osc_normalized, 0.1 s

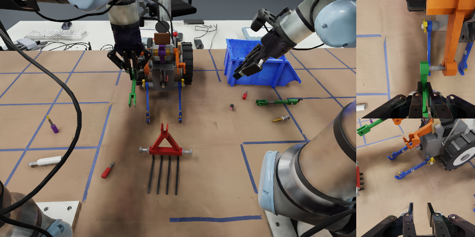R 431 -225 209, 23 53 -81, 92 -39 1, 27. L 448 106 196, 0 -1 -100, -1 -100 1, 10. Camera -127 -1 562, 71 -5 -70, -5 -100 1

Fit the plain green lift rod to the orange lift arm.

[0.000, 0.000, 0.000, 0.000, 0.000, 0.000, 0.40, 0.000, -0.006, 0.000, 0.000, 0.000, 0.000, 1.00]
